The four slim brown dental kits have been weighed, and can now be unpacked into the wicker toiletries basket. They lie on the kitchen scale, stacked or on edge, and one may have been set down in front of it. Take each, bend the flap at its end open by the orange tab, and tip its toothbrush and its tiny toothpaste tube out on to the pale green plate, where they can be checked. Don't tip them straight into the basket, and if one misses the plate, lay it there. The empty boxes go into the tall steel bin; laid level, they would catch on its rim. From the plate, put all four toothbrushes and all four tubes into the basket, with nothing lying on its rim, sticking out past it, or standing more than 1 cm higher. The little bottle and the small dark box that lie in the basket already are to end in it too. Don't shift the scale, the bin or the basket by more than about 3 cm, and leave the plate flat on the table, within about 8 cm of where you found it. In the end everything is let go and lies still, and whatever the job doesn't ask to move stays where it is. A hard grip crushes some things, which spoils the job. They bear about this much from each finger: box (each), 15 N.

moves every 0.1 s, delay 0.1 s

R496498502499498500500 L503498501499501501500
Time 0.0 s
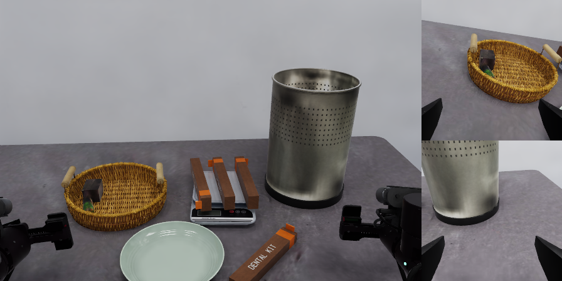C525 R575604393505519598600503495088 L424603394505519598598481499088

R493497503497496499500 L506496502497503502500
R483490508495492498500 L512488504495506504500
R475480512494488497500 L518478507494508506500
R470469516495486497500 L523475509493511507500
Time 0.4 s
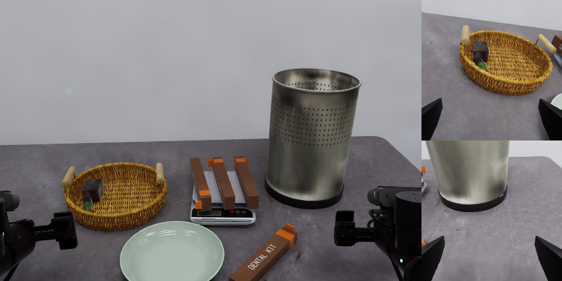C525 R571607394498529596600501501088 L428602394510527596598483494088

R468468518494484497500 L524475509491511508500
R466470518493483497500 L525476509490512509500
R466472517492483497500 L525478508489512510500
R466474517491483497500 L525480508488513510500
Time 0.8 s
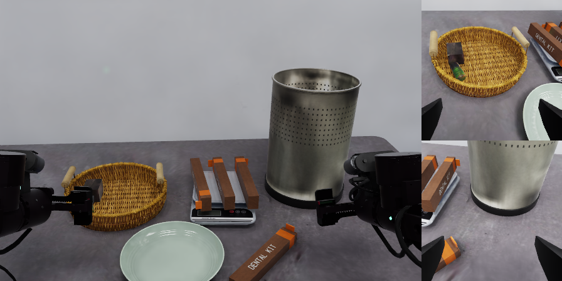C525 R560600399481541589598498521088 L439593398522540589597490480088

R466475517490483497500 L525480508488513509500
R467476516491484498500 L523483506490512508500
R471479514493486498500 L520487504492510506500
R476482511494489498500 L514490503493507505500
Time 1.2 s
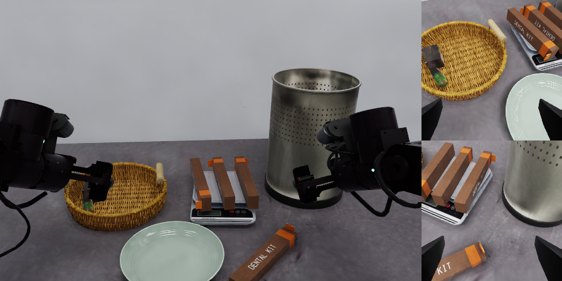C525 R549593404466555577591499541088 L448587402530555578594496467088

R480483509496490498500 L509493502496505503500
R484484508497492499500 L506495501498503502500
R486485508498493500500 L504495501498503502500
R488486507498494500500 L503494502
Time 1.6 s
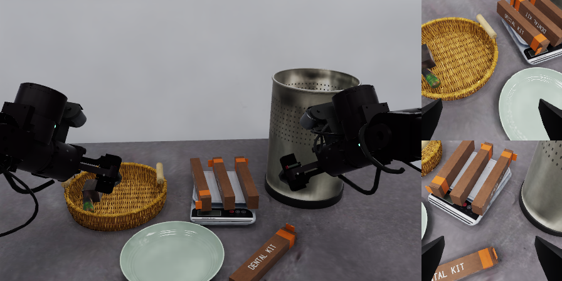C525 R543590406460562568586500551088 L451585402532561573592497462088

R489487507499495500500 L503495501
R490487506500496500500 L503496501
R490487506500496500500 L502496502
R490486506500496500500 L501496502
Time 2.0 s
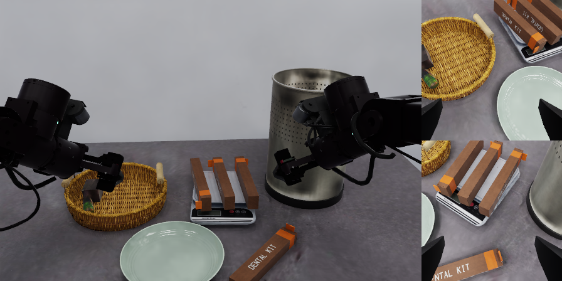C525 R541589407458565563584501555088 L452585402533562571592498460088

R490486507500496501500 L500496502
R493488505501497501500 L500496502
R495489504 L500496502
R497489504 L500497501
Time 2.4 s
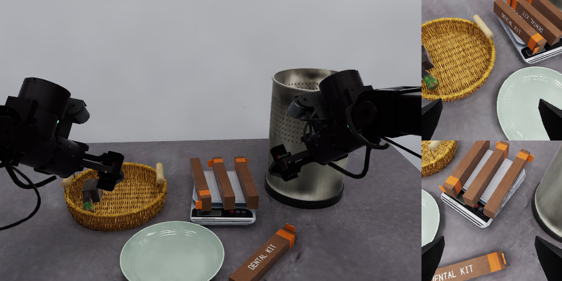C525 R539588408456566560582502558088 L452584403533562571592498460088

R497489505
R496489505
R497489505
R497492503
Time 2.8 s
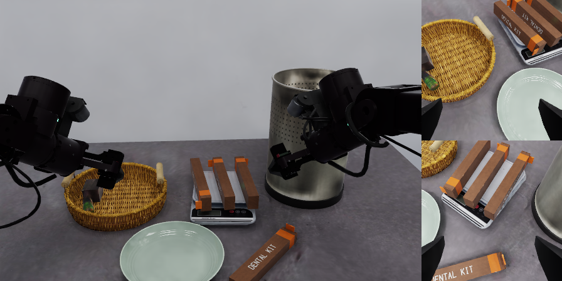C525 R539587408455566561581502558088 L452584403533562572592498460088

R498495502
R499497501
hold
hold
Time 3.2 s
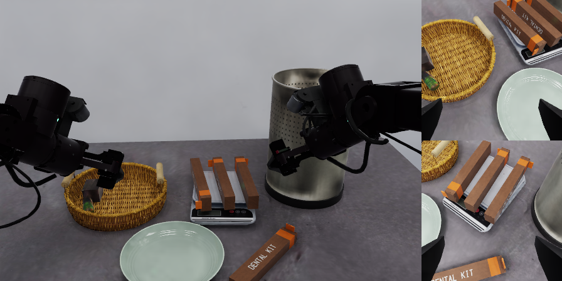C525 R538586409455565561581502558088 L452584403533562572592498460088

hold
R499502499499503500495
R497504498499505500495
R496510495497512500490
R496516492495517500490
R496520490494522500490
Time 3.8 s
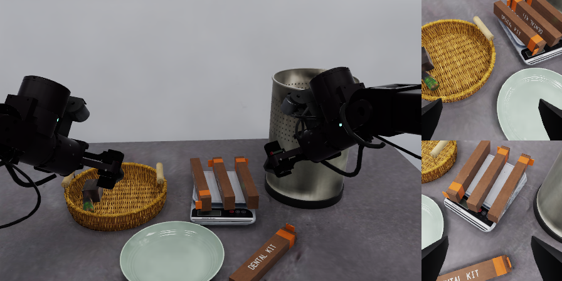C525 R535587407459566563585503553078 L452584403533562572592498460088

R496521490494524500490
R496522489494525500490
R498523488494526500490
R499523487494526500491
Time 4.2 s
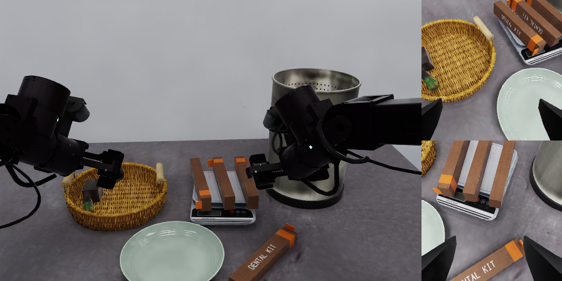C525 R530594403475571566595505530064 L452584403533562572592498460088

R499523487494526500495
R499521488494526500500
R499519489495526500500
R500519489495525499500
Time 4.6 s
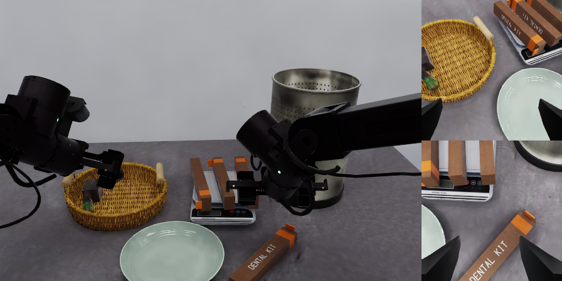C525 R526602398494577564600507501058 L452584403533562572592498460088

R501520488496525499500
R502521489496525499500
R502521489496525498500
R504520491496524498500
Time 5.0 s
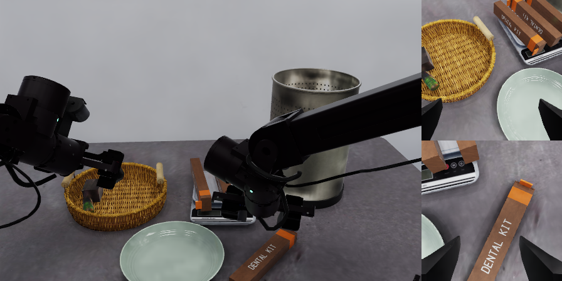C525 R522610394511582556596506473058 L452584403533562572592498460088

R506517493497521498500
R507513495498517498500
R506512496498513497500
R506510496498511497500
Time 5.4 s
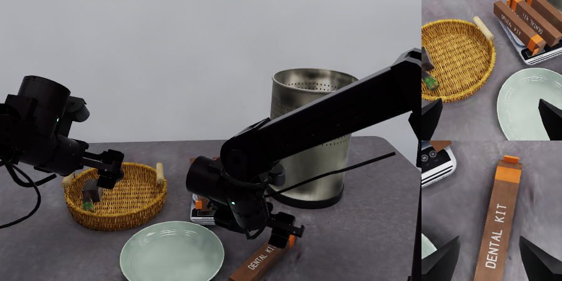C525 R521617392523584549587505451058 L452584403533562572592498460088

R507509497498509497500
R507508497498508497500
R507507497498508497500
R508507498498508497500
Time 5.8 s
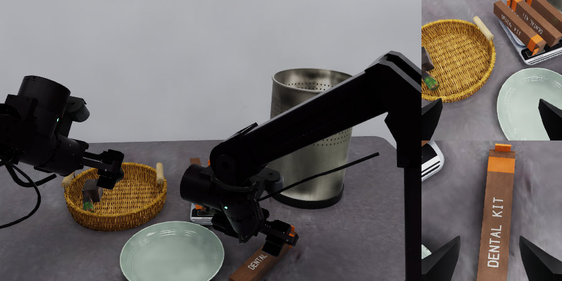C525 R520620392528585544581503442058 L452584403533562572592498460088

R509507499498508497500
R509505499498505497500
R509502498499502497500
R508500498500501496500
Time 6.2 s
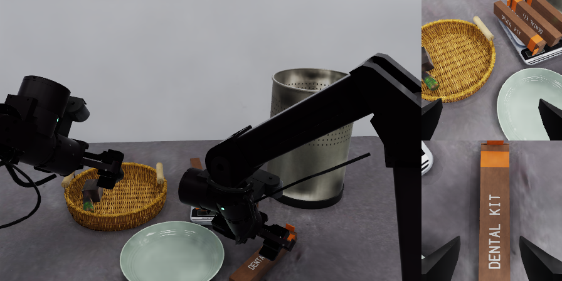C525 R521622392530587540577503436058 L452584403533562572592498460088

R508500498500501496500
R508500498500501496500
R508500498500501496500
R507500499500500496500
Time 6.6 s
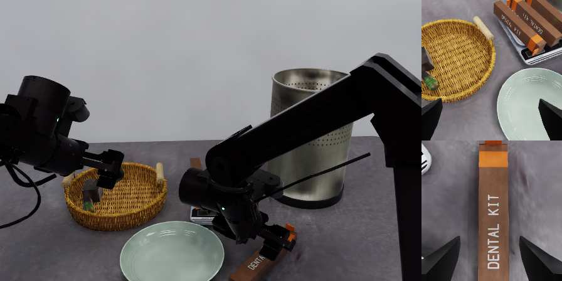C525 R521622392531586540577502436058 L452584403533562572592498460088

R505500500
R504500500
R502500500
hold
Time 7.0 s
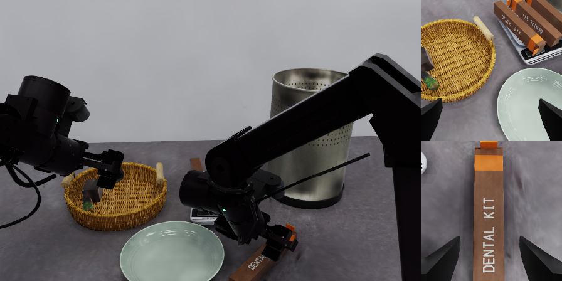C525 R522622392533586540577500436058 L452584403533562572592498460088

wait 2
R500505501
R500509502
R500516503
R500519504
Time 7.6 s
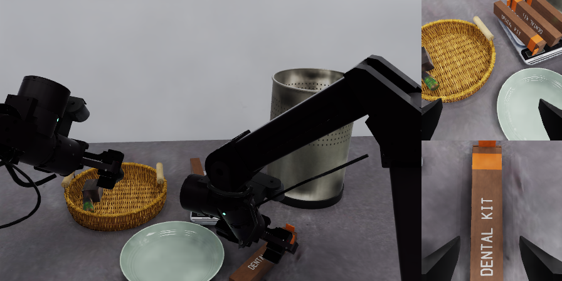C525 R523625392534585540577499436058 L452584403533562572592498460088

R500518504
R500515504
R499511504
R499508503
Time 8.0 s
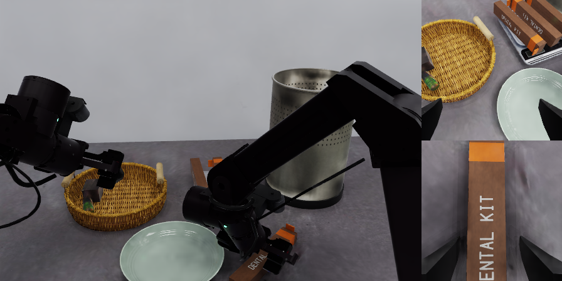C525 R523631393534585539576499436058 L452584403533562572592498460088

R499504503501500501495
R499502502500500501495
R499501502500500501490
R499501501500500501490
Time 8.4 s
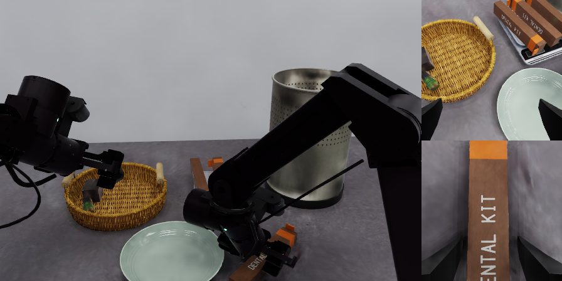C525 R524632393534585540576500436052 L452584403533562572592498460088

R499500501500500501490
R499500500500500501490
R499500500500500501490
R499500500500500501490
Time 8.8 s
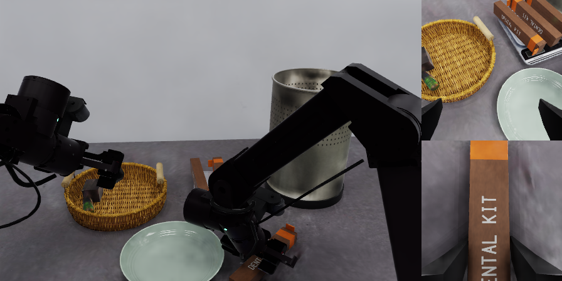C525 R523632393534585540577500436037 L452584403533562572592498460088

R500500500500500500490
R500500500500500500495
R500500500500500500495
R500500500500500500495
